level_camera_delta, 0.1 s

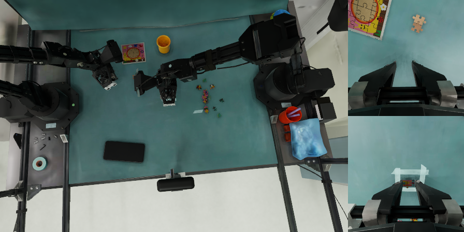R -32 839 284, -2 100 0, -9 -1 100, 23. L -260 822 357, 28 95 13, 44 0 -90, 30. Camera 861, -1 98 21, 100 1 0

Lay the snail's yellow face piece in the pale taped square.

R499502505500500500496 L500500500500500500501
